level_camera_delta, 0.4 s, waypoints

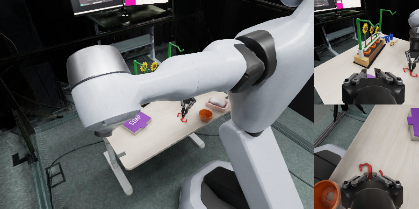R 141 813 788, -23 86 -46, -86 4 51, 9. L -126 613 688, 18 52 84, 98 1 -21, 22. Camera 825, -1 67 74, 100 1 0

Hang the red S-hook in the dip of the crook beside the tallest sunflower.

R500473499500500500491 L500500500500500500501
